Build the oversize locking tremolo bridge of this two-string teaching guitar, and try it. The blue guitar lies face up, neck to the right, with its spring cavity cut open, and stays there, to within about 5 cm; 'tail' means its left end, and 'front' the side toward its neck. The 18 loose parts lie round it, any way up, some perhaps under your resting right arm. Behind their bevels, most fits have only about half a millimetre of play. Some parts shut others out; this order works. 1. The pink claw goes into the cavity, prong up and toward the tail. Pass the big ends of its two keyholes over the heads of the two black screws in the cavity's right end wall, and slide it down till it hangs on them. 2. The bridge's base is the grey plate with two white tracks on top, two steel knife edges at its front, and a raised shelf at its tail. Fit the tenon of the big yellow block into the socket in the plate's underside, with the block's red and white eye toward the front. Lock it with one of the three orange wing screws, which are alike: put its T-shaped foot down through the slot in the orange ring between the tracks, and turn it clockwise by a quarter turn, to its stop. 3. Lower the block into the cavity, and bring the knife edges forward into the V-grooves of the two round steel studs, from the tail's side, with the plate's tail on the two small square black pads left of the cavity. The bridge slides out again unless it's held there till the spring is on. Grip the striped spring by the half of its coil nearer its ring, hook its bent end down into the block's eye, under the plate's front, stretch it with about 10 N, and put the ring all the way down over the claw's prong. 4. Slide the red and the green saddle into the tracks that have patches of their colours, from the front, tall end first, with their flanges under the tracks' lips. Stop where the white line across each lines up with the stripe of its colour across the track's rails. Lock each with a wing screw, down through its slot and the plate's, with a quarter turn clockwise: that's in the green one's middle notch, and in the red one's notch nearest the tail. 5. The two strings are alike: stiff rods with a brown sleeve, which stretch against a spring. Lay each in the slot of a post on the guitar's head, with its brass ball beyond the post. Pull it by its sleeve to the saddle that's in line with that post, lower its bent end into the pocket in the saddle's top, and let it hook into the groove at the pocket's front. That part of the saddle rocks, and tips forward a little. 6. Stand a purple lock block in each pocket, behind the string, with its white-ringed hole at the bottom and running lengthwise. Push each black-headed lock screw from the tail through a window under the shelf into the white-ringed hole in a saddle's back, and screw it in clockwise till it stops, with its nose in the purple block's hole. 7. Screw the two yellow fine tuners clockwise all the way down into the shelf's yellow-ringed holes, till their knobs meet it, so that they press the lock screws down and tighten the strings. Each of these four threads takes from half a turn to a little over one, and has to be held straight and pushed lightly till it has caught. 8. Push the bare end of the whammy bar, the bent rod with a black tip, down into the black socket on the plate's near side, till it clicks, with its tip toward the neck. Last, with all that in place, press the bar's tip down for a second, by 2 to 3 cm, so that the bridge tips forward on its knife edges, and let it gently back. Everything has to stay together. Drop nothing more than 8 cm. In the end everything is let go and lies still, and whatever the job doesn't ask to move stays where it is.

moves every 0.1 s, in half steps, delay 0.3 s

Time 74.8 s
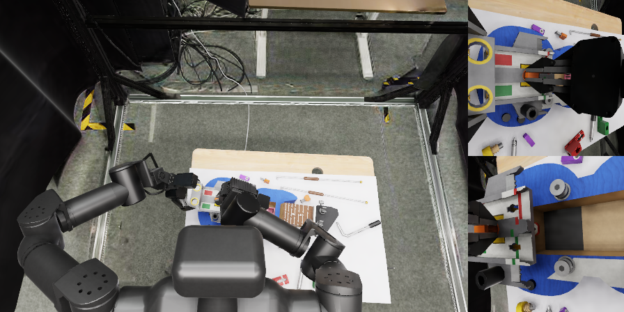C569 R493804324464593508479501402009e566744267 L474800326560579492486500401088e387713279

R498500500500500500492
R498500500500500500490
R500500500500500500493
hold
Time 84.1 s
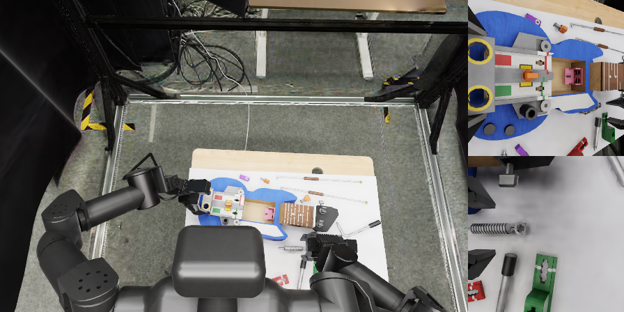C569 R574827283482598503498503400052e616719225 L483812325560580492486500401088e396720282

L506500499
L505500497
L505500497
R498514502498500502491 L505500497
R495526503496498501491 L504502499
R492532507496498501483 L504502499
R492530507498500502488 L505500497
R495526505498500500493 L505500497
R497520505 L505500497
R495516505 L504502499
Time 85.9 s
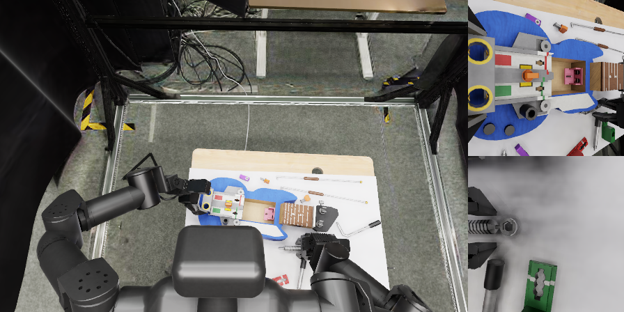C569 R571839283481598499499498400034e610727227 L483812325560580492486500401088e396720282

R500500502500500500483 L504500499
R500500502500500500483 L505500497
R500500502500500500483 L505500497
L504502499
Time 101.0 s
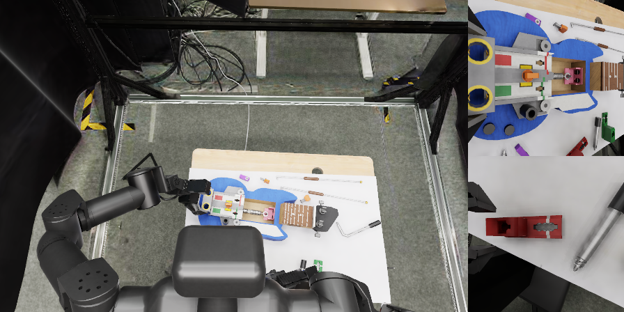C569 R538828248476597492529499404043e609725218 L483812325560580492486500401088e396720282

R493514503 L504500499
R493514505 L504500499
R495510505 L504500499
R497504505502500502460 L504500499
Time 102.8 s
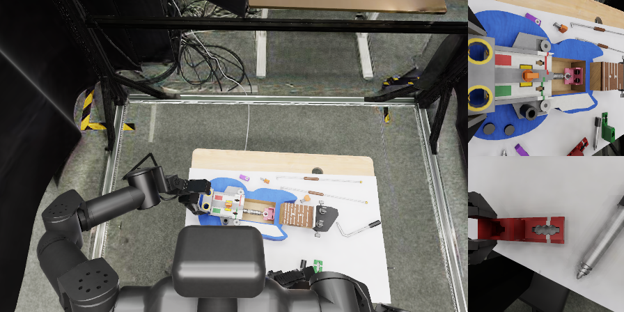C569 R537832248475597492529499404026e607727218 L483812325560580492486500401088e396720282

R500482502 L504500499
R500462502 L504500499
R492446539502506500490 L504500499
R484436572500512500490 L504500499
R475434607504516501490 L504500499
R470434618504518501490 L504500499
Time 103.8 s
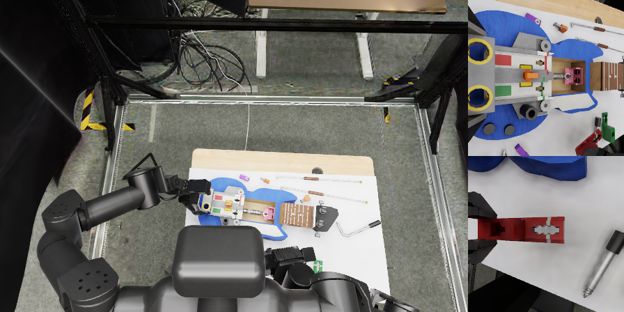C569 R532813272476597494516498401026e603733226 L483812325560580492486500401088e396720282

R469474636504520501490 L504500499
R469474636504520501490 L504500499
R469484635503520503490 L504500499
R471494633503520503490 L504500499
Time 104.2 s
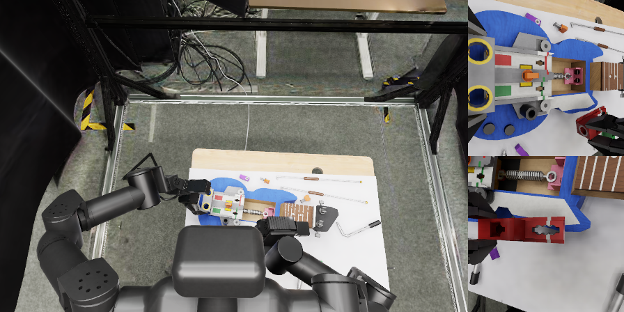C569 R526806297474597498502498400026e591741239 L483812325560580492486500401088e396720282

R478510602502516500490e453500574 L504500499
R484518576502510500490e467496556 L504500499
R492524537 L504500499
R493524513 L504500499
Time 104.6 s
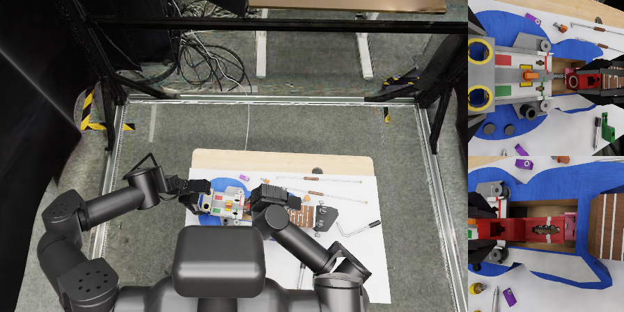C569 R520806321473596503488500401026e580745253 L483812325560580492486500401088e396720282

R496516499 L504500499
R499506496 L504500499
R501502496 L504500499
L504500499
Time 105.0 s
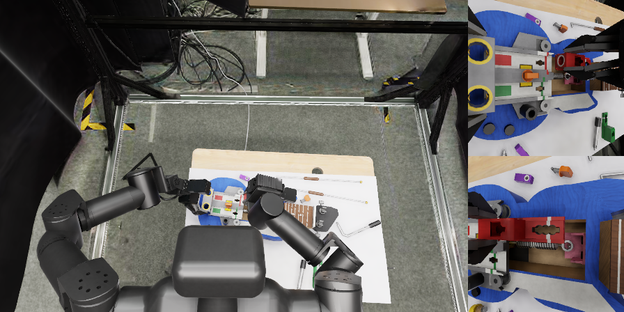C569 R519810327473596504487500401026e576745259 L483812325560580492486500401088e396720282

L504500499
L504500499
L504500499
L504500499
L504500499
L504500499
R496500501 L504500499
R491500502502500502490 L504500499
R493506503 L504500499
R496510499 L504500499
R498512498 L504500499
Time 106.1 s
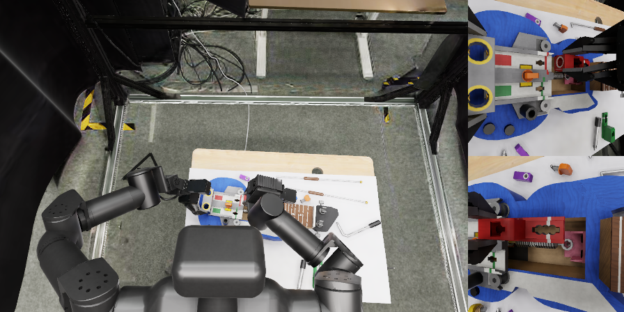C569 R518810326473596504487501401026e576745258 L483812325560580492486500401088e396720282

R496512499e504496509 L504500499
R498508500e504496509 L504500499
R503502503 L504500499
R497500503 L504500499
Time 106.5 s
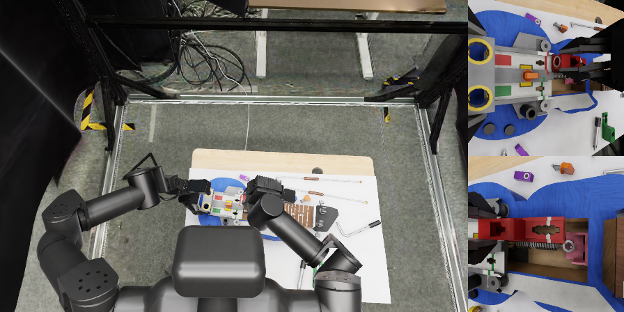C569 R517812326471596504487500401026e576745258 L483812325560580492486500401088e396720282

R489500504 L504500499
R489500502 L504500499
R487500501 L504500499
R487500503 L504500499
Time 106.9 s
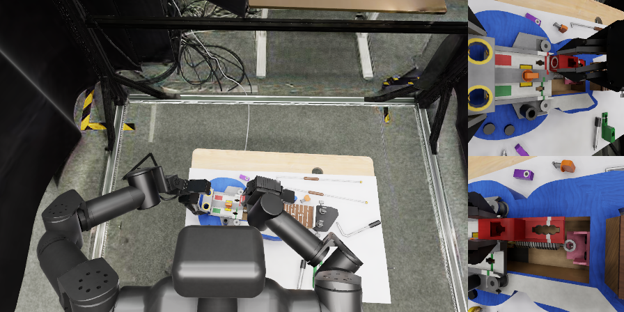C569 R517812326472596504487501401026e576745259 L483812325560580492486500401088e396720282

R487500501 L504500499
R487500501 L504500499
R487500503e497496516 L504500499
R487500501e499494516 L504500499
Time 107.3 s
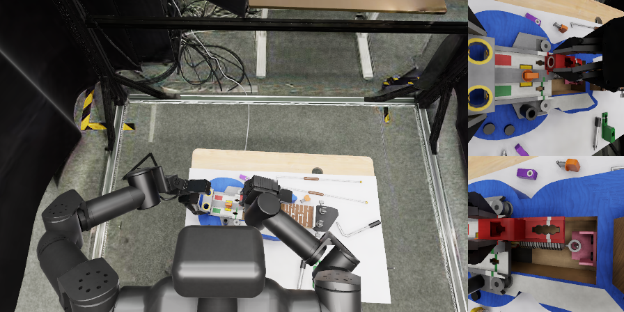C569 R515812327472596504487500401026e574745260 L483812325560580492486500401088e396720282

R496500501 L504500499
L504500499
L504500499
L504500499
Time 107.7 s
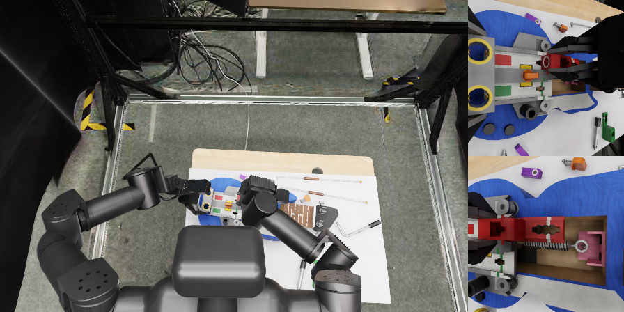C569 R512812327472596504487501401026e574744262 L483812325560580492486500401088e396720282

L504500499
L504500499
L504500499
L504500499
R485500503 L504500499
R471500504 L504500499
R460498506 L504500499
R462498506 L504500499
R462498506 L504500499
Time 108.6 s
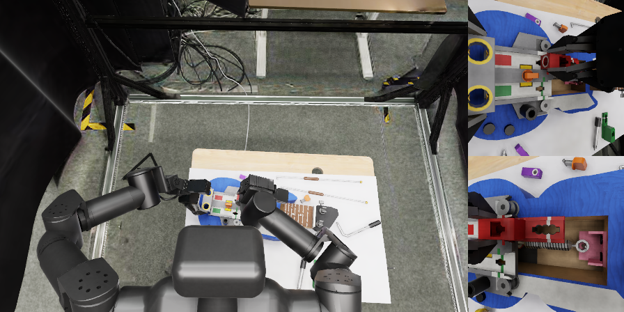C569 R510812327472596504487500401026e572744263 L483812325560580492486500401088e396720282

R462498506 L504500499
R462498506 L504500499
R468498505 L504500499
R474498505 L504500499
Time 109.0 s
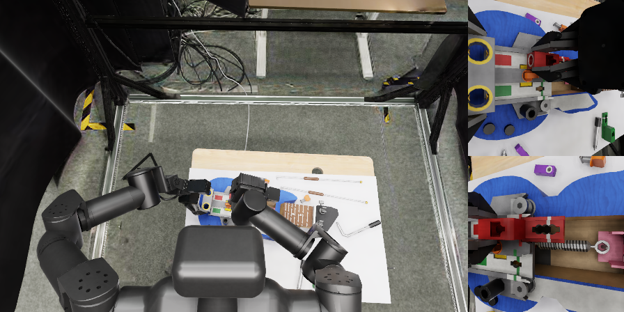C569 R503812328472596504487500401026e566745265 L483812325560580492486500401088e396720282

R485498503e496492518 L504500499
R487498503e500492518 L504500499
R489498504 L504500499
R485498503 L504500499
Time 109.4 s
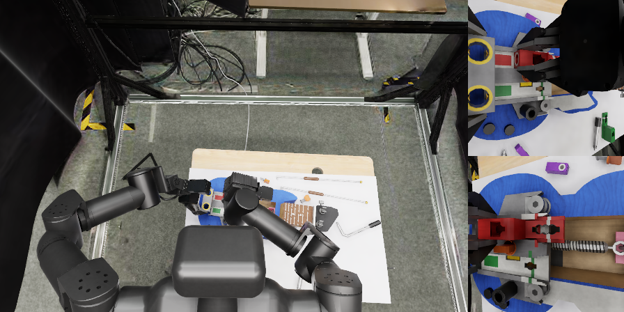C569 R498812329472596504486500401026e562744267 L483812325560580492486500401088e396720282

R483498503 L504500499
R483498504 L504500499
R489498504 L504500499
R494498501 L504500499
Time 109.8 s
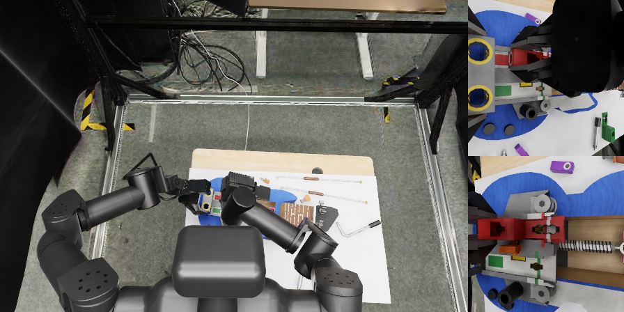C569 R496812329472596504487500401026e561743269 L483812325560580492486500401088e396720282

L504500499
Re502496509 L504500499
Re502496509 L504500499
L504500499
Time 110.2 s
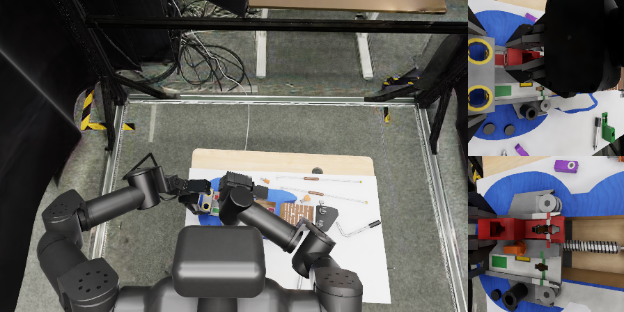C569 R495812329472596504487500401026e560743270 L483812325560580492486500401088e396720282

L504500499
L504500499
R502498502 L504500499
R502498500 L504500499
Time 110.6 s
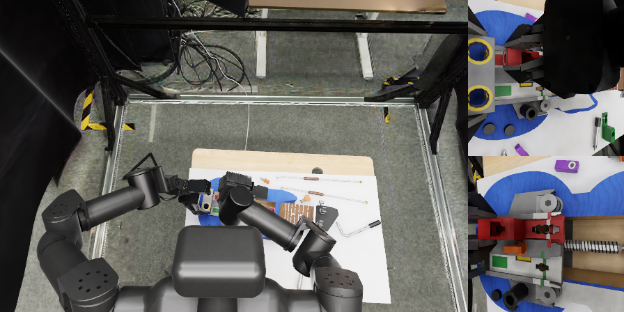C569 R494812329472596504487500401026e560743271 L483812325560580492486500401088e396720282

L504500499
L504500499
L504500499
L504500499
L504500499
L504500499
L504500499
L504500499
R500500502500500500514 L504500499
R500500502500500500505 L504500499
L504500499
L504500499
L504500499
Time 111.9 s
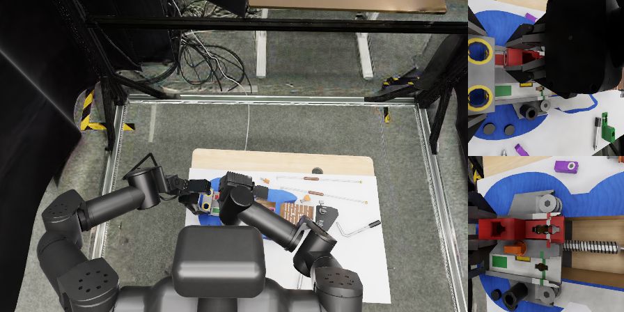C569 R495812330472596504487501401032e561743271 L483812325560580492486500401088e396720282

L504500499
L504500499
L504500499
L504500499
L504500499
L504500499
L504500499
L504500499
L504500499
L504500499
R506480499 L504500499
R511462498 L504500499
R552458517500508500500 L504500499
R587464531498516498500 L504500499
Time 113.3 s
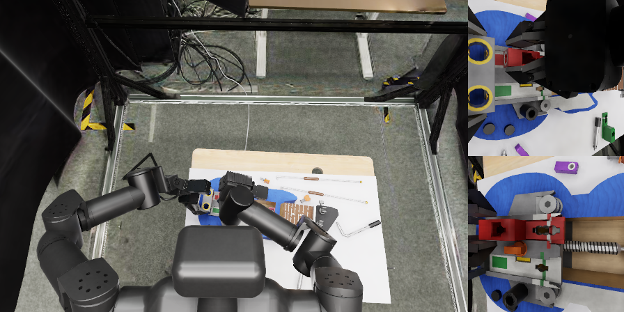C569 R494811329472596504487500401031e562742271 L483812325560580492486500401088e396720282

R615492545499522496500 L504500499
R618514550500522498500 L504500499
R625538547498524498500 L504500499
R626550543499526496500 L504500499
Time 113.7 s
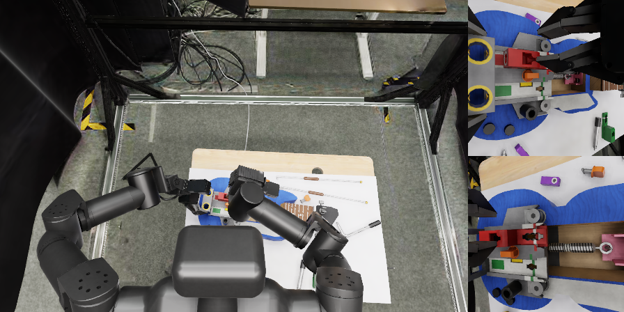C569 R506805333473596505480499402031e568741272 L483812325560580492486500401088e396720282

R620556540499526496500 L504500499
R619560538497524497500 L504500499
R596552529496520499500 L504500499
R573540522498516498500e497502497 L504500499
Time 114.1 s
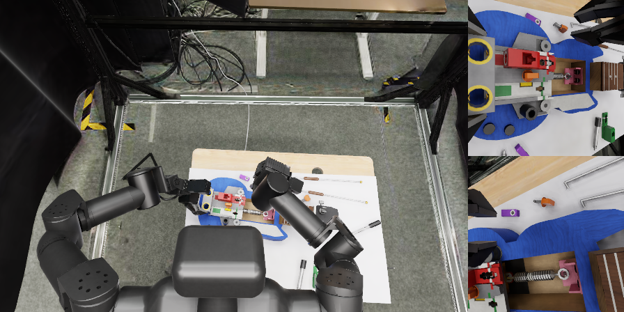C569 R532813345476597510463501407031e576740270 L483812325560580492486500401088e396720282

R534520511500508500500e493504496 L504500499
R507508497 L504500499
R499502496 L504500499
R501502496 L504500499
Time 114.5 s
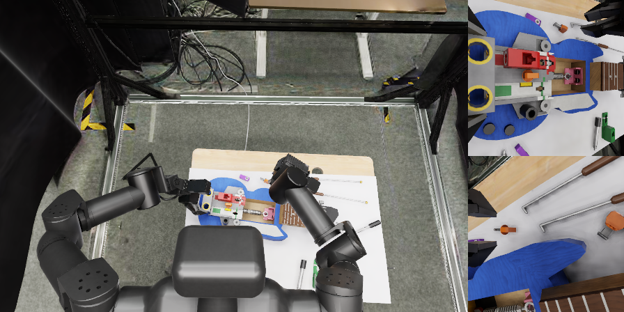C569 R547820350478597512454500411031e577740270 L483812325560580492486500401088e396720282

L504500499
L504500499
L504500499
L504500499
L504500499
L504500499
L504500499
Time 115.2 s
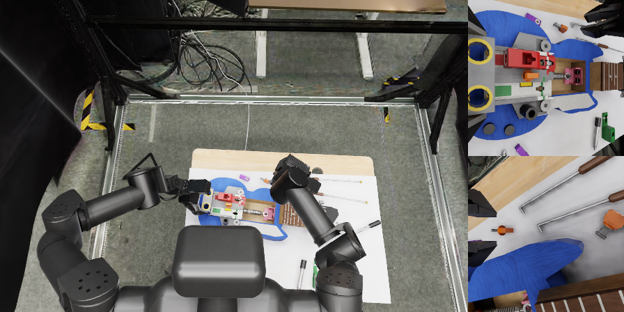C569 R547821349478597512453500412031e577740269 L483812325560580492486500401088e396720282

R498512502 L504500499
R495522503 L504500499
R491536504500500498487 L504500499
R490540508500500498487 L504500499
R491532504500500500491 L504500499
R492524507500500500494 L504500499
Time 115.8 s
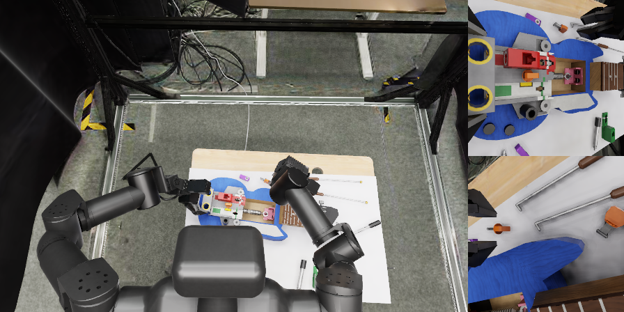C569 R546826350478597512453500412027e575740270 L483812325560580492486500401088e396720282

R494522507 L504500499
R494518507 L504500499
R497512505 L504500499
R497510503 L504500499
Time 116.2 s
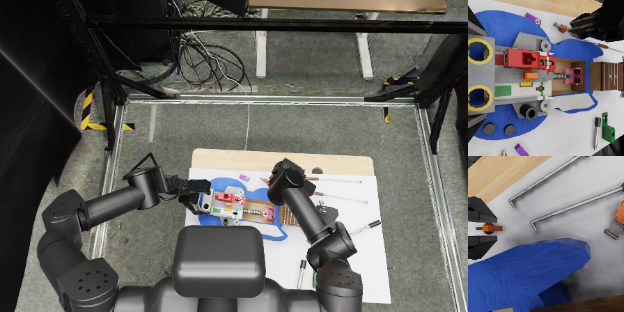C569 R545832350478597511453500412016e571740272 L483812325560580492486500401088e396720282

R495510505 L504500499
R495512505 L504500499
R495512505 L504500499
R497510503 L504500499
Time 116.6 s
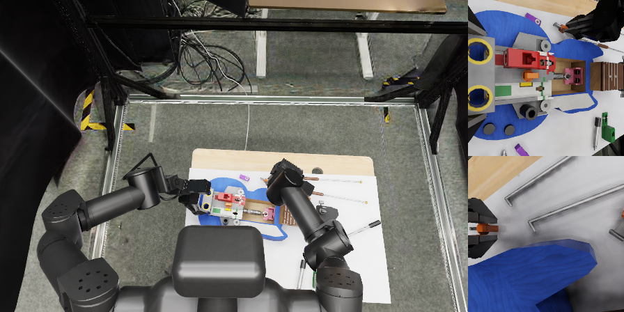C569 R544835350478597511453500412015e569740273 L483812325560580492486500401088e396720282

R499504504500500500485 L504500499
R499498504500500500485 L504500499
R499498504500500498492 L504500499
R499498504500500498492 L504500499
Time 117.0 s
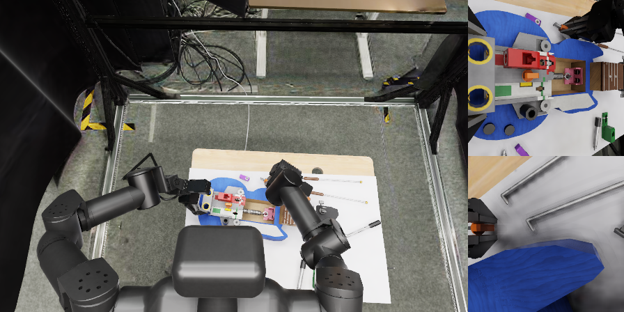C569 R544837351478597511453499412009e567740274 L483812325560580492486500401088e396720282

R499498504502500500492e507496506 L504500499
R501498504 L504500499
R507498504 L504500499
R503498505 L504500499
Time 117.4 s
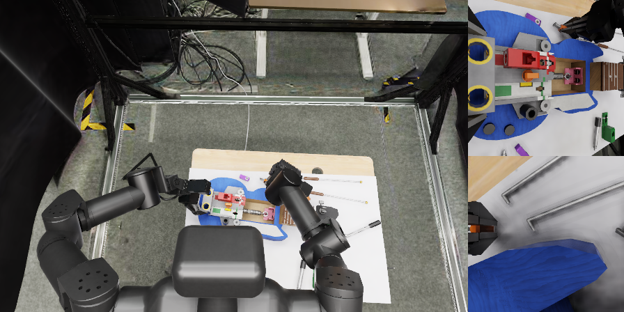C569 R542837351477597511453499412009e567740274 L483812325560580492486500401088e396720282

R503498503 L504500499
R503498503 L504500499
R503498503 L504500499
R503498503 L504500499
R503498503 L504500499
L504500499
L504500499
L504500499
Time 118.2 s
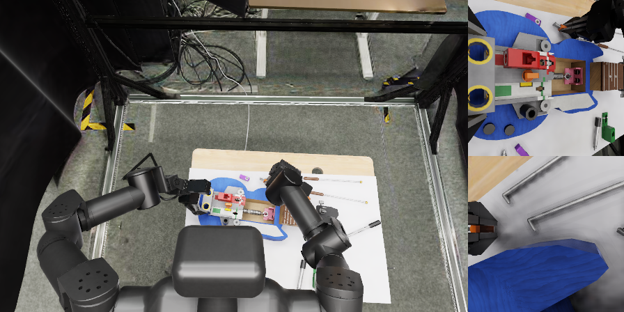C569 R543837351478597512453500412009e568739274 L483812325560580492486500401088e396720282

L504500499
R500482500 L504500499
R500462500 L504500499
R490432492507474504492 L504500499
R481410484513448507492 L504500499
R480426477521432509492 L504500499
R477448475526424512492 L504500499
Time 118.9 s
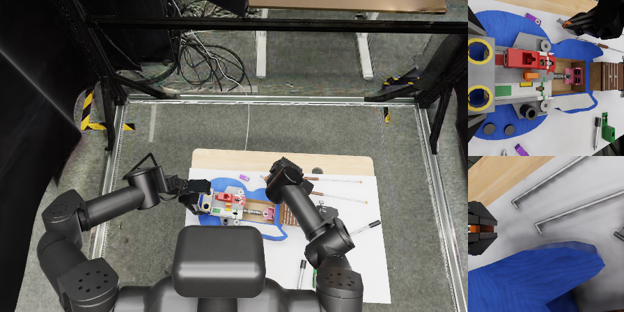C569 R542828351476596512459501409009e574739272 L483812325560580492486500401088e396720282

R478470467528422510492 L504500499
R480480471532424511492e545484479 L504500499
R480486471537426510492e532486486 L504500499
R481488473539430510492 L504500499
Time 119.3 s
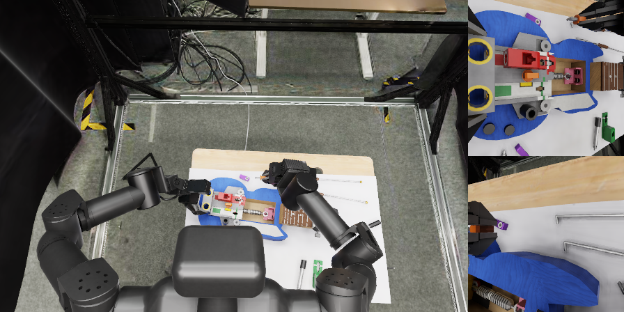C569 R536814348461591513512519403009e589735267 L483812325560580492486500401088e396720282

R483486474539430508492 L504500499
R482482480543432509492 L504500499
R479480483547434510492 L504500499
R479480481549436510492 L504500499
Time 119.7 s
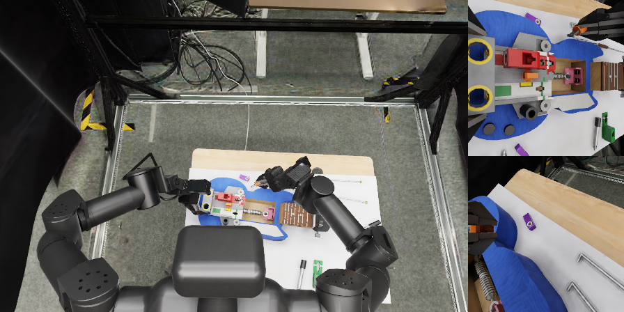C569 R530811342446583514557548433009e596731266 L483812325560580492486500401088e396720282

R478480481551438509492 L504500499
R478484481556440508492 L504500499
R470484477559440511492 L504500499
R471488475559444511492 L504500499
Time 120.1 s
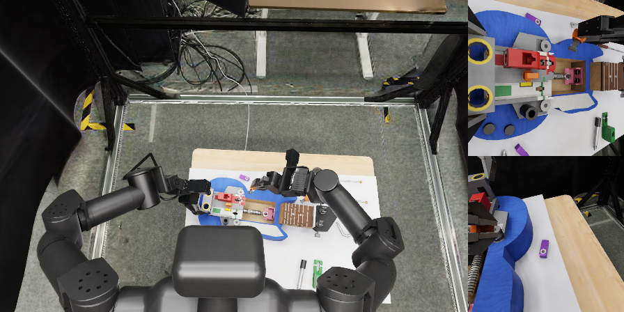C569 R526807339433573514572568488009e599727270 L483812325560580492486500401088e396720282

R471490473561446509492e512506474 L504500499
R471492471561448509492e507512469 L504500499
R470494469563454511492 L504500499
R472496469567456512492 L504500499
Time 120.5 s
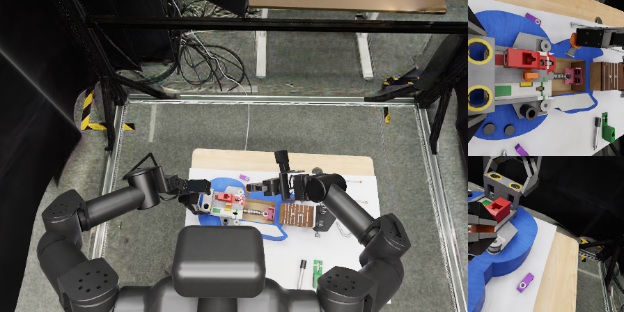C569 R520803336422561515559563551009e602725268 L483812325560580492486500401088e396720282

R473508465567458510492 L504500499
R474518468567460510492 L504500499
R475528472551470509492 L504500499
R483534482536482506492 L504500499
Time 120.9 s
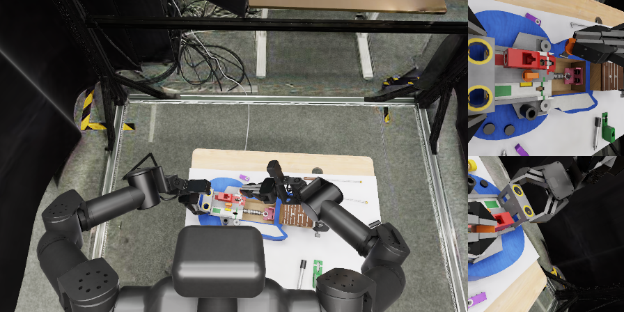C569 R514801332413546515530527592009e601729264 L483812325560580492486500401088e396720282

R492532490518492504492 L504500499
R497532495 L504500499
R498522498 L504500499
R497508497 L504500499
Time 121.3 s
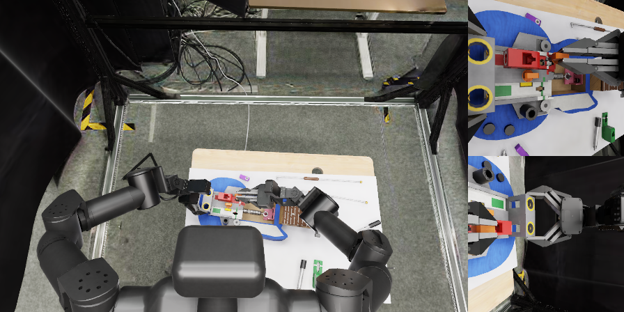C569 R510805328408538512513499599009e594734263 L483812325560580492486500401088e396720282

R497502495 L504500499
R499502496 L504500499
R501504496 L504500499
R500506498 L504500499
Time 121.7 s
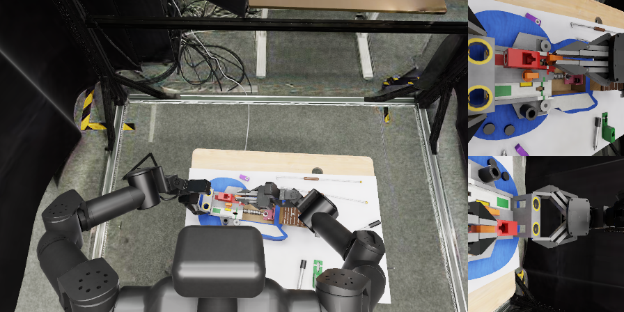C569 R510807328408538512513499599009e591736263 L483812325560580492486500401088e396720282

R500504498 L504500499
R498504498 L504500499
R498502498 L504500499
R498502498 L504500499
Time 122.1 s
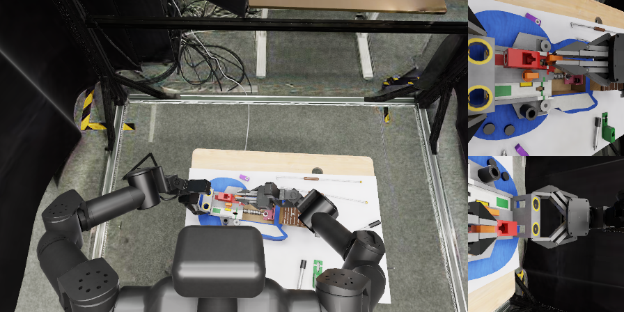C569 R510808328408538513513499599009e591736263 L483812325560580492486500401088e396720282

R498502498 L504500499
R498502498 L504500499
R498502498 L504500499
R498502498 L504500499
R498502498 L504500499
L504500499
L504500499
L504500499
L504500499
L504500499
R500502498 L504500499
R503504497 L504500499
R503504497 L504500499
L504500499
R500506500 L504500499
R500512500 L504500499
R498510500 L504500499
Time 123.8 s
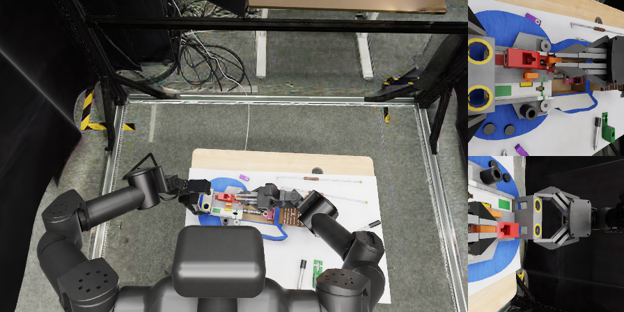C569 R510809327408538512513500599009e591736263 L483812325560580492486500401088e396720282

R498510502 L504500499
R496514501 L504500499
R496508499 L504500499
R500508500 L504500499
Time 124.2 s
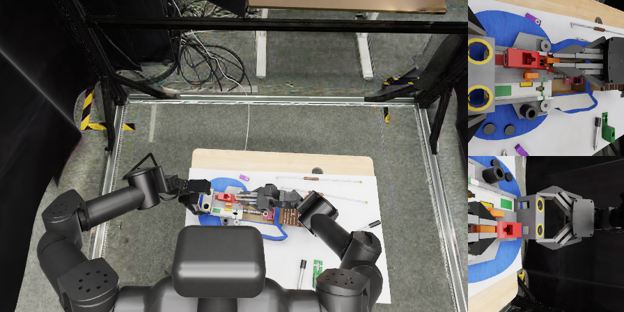C569 R510811327408538513513500599009e589737264 L483812325560580492486500401088e396720282

R500514500 L504500499
R500514500 L504500499
R500508500 L504500499
L504500499
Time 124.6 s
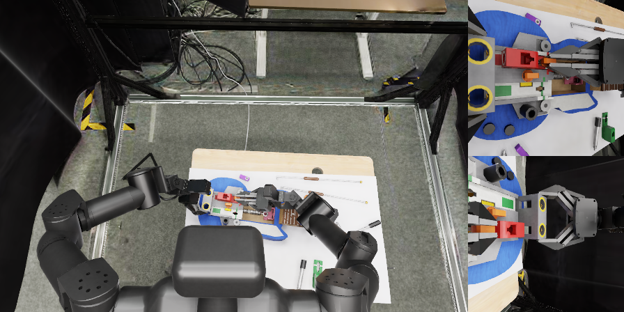C569 R510813327408537513514500599009e587738264 L483812325560580492486500401088e396720282

L504500499
L504500499
L504500499
L504500499
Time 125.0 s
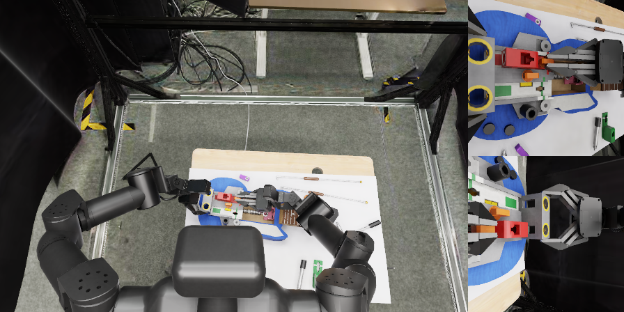C569 R510814327408538513514500599009e585739264 L483812325560580492486500401088e396720282

L504500499
L504500499
R500500498500500500514 L504500499
R500500498500500500509 L504500499
R500500500500500500506 L504500499
L504500499
L504500499
L504500499
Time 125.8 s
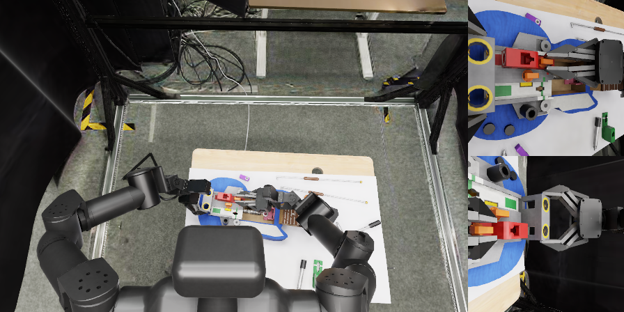C569 R510814327408538512513500599017e586738264 L483812325560580492486500401088e396720282

L504500499
L504500499
R502500500499500487500 L504500499
R502502500497500475500 L504500499
R504498501495498458500 L504500499
R506500499494500443500 L504500499
R508498500495498440500 L504500499
R509500498493498439500 L504500499
